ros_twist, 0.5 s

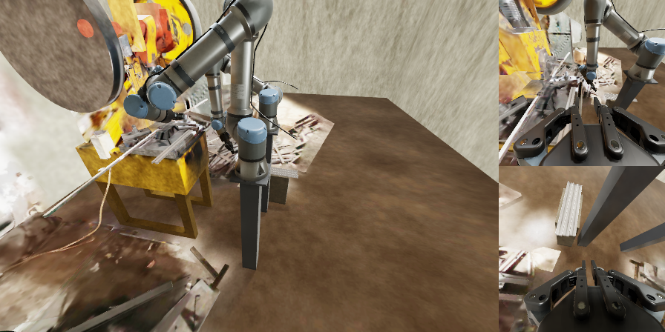R 277 -362 -284, -54 23 -81, -3 96 29, 13. L 393 125 178, 7 -89 -46, -100 -7 -1, 32. Camera -141 956 527, 17 -81 -57, -98 -21 0

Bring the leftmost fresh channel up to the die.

right_twist: {linear: {x: -0.154, y: -0.077, z: -0.126}, angular: {x: -0.42, y: 0.53, z: -0.28}}
right_gripper: {position: 0.014}
left_twist: {linear: {x: 0.000, y: 0.000, z: 0.000}, angular: {x: 0.00, y: 0.00, z: 0.00}}
left_gripper: {position: 0.032}
